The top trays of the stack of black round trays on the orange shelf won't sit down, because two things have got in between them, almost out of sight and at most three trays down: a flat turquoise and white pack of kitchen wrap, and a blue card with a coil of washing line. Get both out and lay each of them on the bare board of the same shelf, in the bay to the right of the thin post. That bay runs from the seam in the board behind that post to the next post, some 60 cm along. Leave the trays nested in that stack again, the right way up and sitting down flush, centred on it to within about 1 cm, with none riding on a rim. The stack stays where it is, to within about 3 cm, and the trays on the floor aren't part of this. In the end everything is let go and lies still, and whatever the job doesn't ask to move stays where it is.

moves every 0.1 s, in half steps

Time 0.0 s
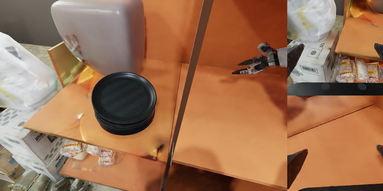C540 R606592408435557550562502579102e641568282 L372593317501527596600500499102e405601164

R484498490508492496495 L521502501500506511495
R469496480515482493495 L542502502503510522495
R452494468521474488489 L566504504502516530489
R444494461526470486492 L581508505502520537492e519470483
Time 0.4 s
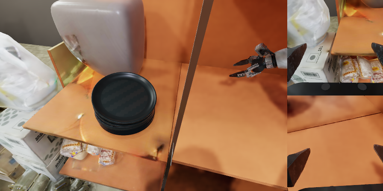C540 R599592403432556548550488586094e643569279 L382594318505525597598518491093e407599162

R439490457528466487487 L585506505503522539487e519472483
R441492458526466486491 L583512504501520540491
R440494460526468486487 L585510507501520539487
R439492457526468486491 L587506505503522539491
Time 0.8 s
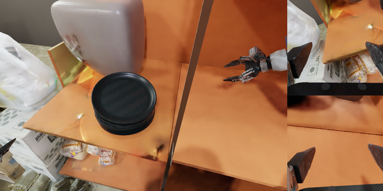C540 R588591395428555542527466590079e645570276 L398595319511526596586546478078e409595160

R439492457526466486487 L587506505503522539488
R438490459528466487491 L585506505501522539492
R440492460526468486487 L587506505501522539487
R441492458526468486491e495488490 L585504505504520537491
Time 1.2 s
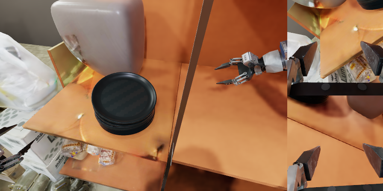C540 R576590387425555535501447585065e646570274 L415597320517529594565568467064e409595160

R433490455526468486489e494484487 L587506505504522537487
R430492452526470486493 L587506505503522539491
R421492447526470488493 L587506505503522539487
R417490441526470488495 L589506506503522539492
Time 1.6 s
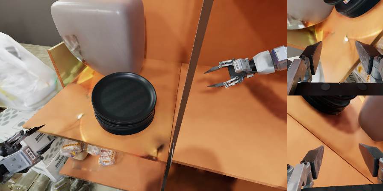C540 R562588378423557530479433572055e645567271 L431598321522532592538584461049e407594163

R409490434524470487500 L587506505503522539488
R402488429524470487500e483470483 L588506504503522539491
R394488427524470487500e480466484 L587506505503522539487
R393490424524472487500 L585508505503522539491
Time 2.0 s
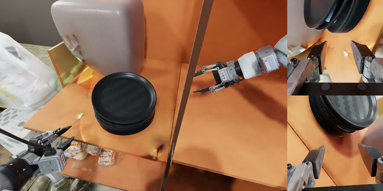C540 R542586364423559524460425553053e642562269 L448599322526537589506592460035e406589168

R402492429521476488500 L585508507503522539488
R413494435517478489500 L584510509503522539492
R434496451513482492500 L568512528502520537493
R453498466509488493500e491494507 L554514547501516532500
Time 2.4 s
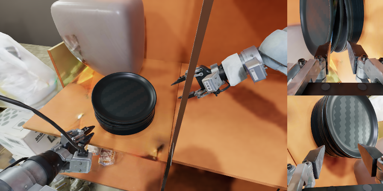C540 R527584353424561521448423538053e638557267 L463601326528542586476590464024e411572174

R476502483504494495500e500504511 L533510550500510523500
R490500492 L523508542498508516500
R499504497 L510504525499504508500
L503500510
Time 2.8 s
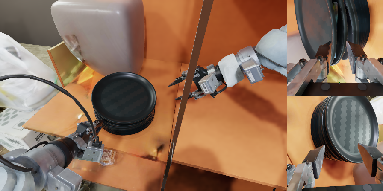C540 R525584352424562520447423536053e638558269 L467603332528545585466587465023e416561183

hold
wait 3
L509502516
L518506532502502501500
L520510535
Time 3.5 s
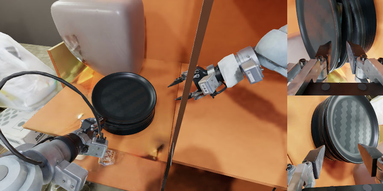C540 R525585352424562520447423536053e638558269 L469603337528544585465587466023e417558187

L513512530
L508512524
L507512522
L503508510500498500477
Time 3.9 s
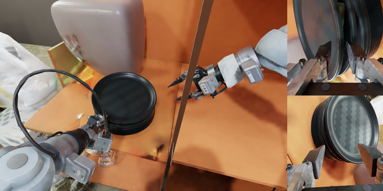C540 R525585352424562520447423536053e638558269 L471605341528544585465587466018e418555193

L499506502500498500477
L501504498499500497487
L501502498499500497494
L501502498500500500494
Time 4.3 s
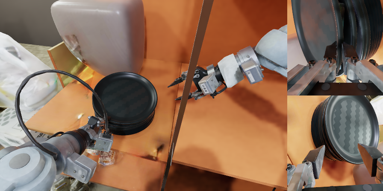C540 R525585352424562520447423536053e638558269 L471606341528544585465587466007e419555193

L498500499500500500494
hold
L498484499
L498466499496500499494
L503432499482498490494
L504406499470496483494
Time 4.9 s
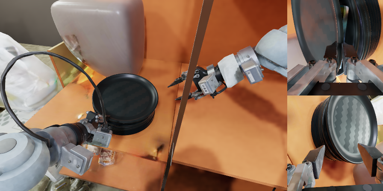C540 R525585352424562520447423536053e638558269 L472600339530554579470584455007e421553193

L471402498477498488494
L441416492486498491494
L402446478494496494494
L381462471
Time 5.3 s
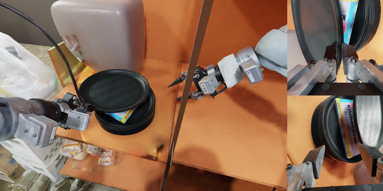C540 R525585352424562520447423536053e638558269 L459588335533560573474580446007e421552192

L370472465
L375474464
L375470464
L373472464
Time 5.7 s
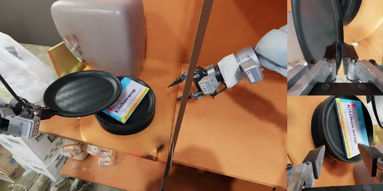C540 R525585352424562520447423536053e638558269 L434584327533560573474580445007e415561186

L384472468
L398474470
L425478478e472536501
L446482485e471536505
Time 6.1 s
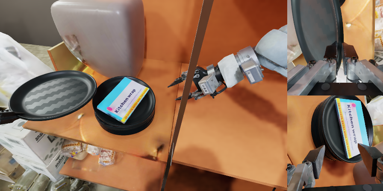C540 R525585352424562520447423536053e638558269 L416581322532560573475580445007e410567185

L476488496
L494492500
L502496501
L502496501
L502496501
L502496501
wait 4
R475512510509500503495
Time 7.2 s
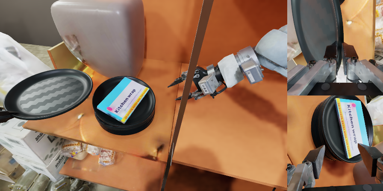C540 R524585352424561521447422534052e638558269 L414580322532559574475580446007e409569185

R451522519520500505495
R428542517524498504492
R414550521528498504494
R419556514523498502495
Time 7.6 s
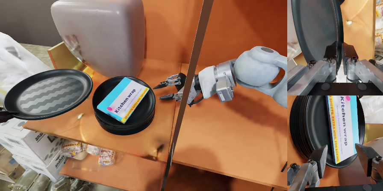C540 R510591358422553533450415519044e635556271 L414580322532559574475581446007e409569185

R431556509515498501500
R451544508510500501500
R464536506506500500500
R480518502
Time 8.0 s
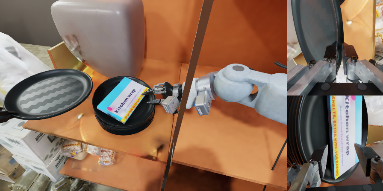C540 R501599360421550536451414513043e631554275 L414580322533559574475581446007e409569185

R494508498
hold
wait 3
R483512507
R469524510
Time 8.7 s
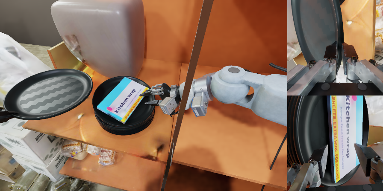C540 R498600361421549537451413512043e629553277 L414580322533559574475581446007e409569185

R469530510
R473522510
R478518509500498500494
R480516510500498500494
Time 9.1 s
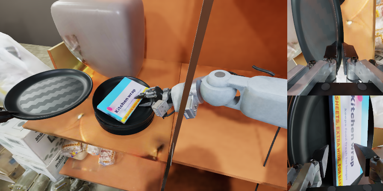C540 R493605363421550536451414512040e624551281 L414580322533559574475581446007e409569185

R484518509498500499486
R487516508500500500489
R492510506500500500493
R497504501
